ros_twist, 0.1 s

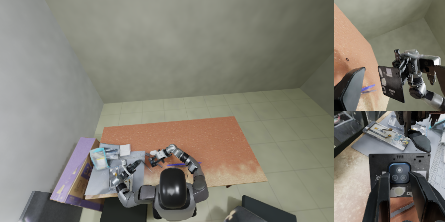R 229 137 142, -35 80 -49, 84 50 21, 21. L 230 237 153, 66 -73 20, -36 -7 93, 78. Camera -121 11 1121, 65 2 -76, 0 -100 -3

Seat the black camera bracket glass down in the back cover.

right_twist: {linear: {x: 0.038, y: 0.009, z: 0.051}, angular: {x: 0.47, y: 0.20, z: -0.12}}
right_gripper: {position: 0.015}
left_twist: {linear: {x: 0.008, y: -0.056, z: 0.008}, angular: {x: -0.68, y: 0.09, z: -0.06}}
left_gripper: {position: 0.076}
